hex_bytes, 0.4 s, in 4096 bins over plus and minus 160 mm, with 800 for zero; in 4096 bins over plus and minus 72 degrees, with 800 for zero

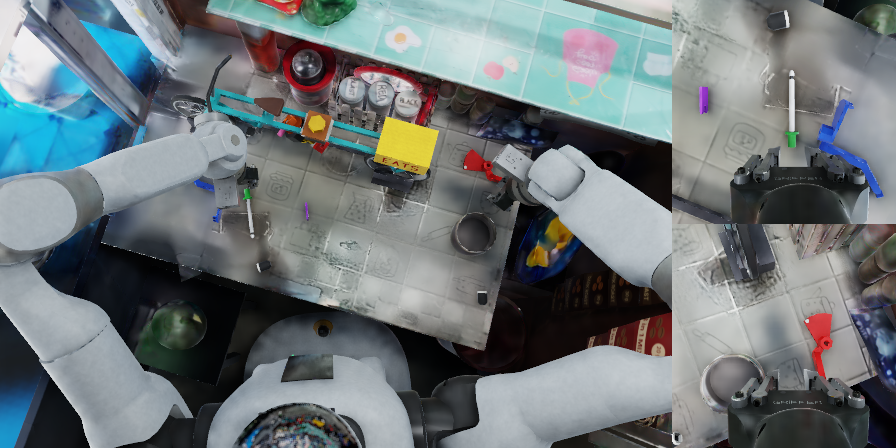R 343 1084 264, -5 98 17, 59 -11 80, 31. L -204 1128 282, 0 100 1, -99 0 -14, 32. Camera 1182, 0 98 18, 100 0 0

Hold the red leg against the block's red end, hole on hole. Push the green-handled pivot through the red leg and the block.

72298583487A7F1828B02800800800800800800AC6
